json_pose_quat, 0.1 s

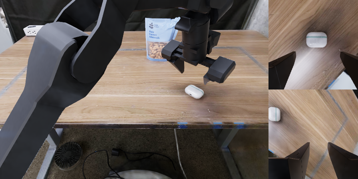R 365 -327 242, 55 -5 -83, 59 -68 43, 30. L 374 -155 96, 24 -27 -93, -73 -68 1, 77. Camera -18 17 376, 76 2 -65, 1 -100 -2
{"right": {"position": [0.365, -0.327, 0.242], "rotation": [0.136, 0.882, 0.374, 0.254], "gripper": 0.030}, "left": {"position": [0.374, -0.155, 0.096], "rotation": [0.075, 0.901, -0.393, 0.166], "gripper": 0.077}}

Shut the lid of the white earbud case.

{"left": {"position": [0.371, -0.152, 0.104], "rotation": [0.074, 0.900, -0.395, 0.166], "gripper": 0.078}}
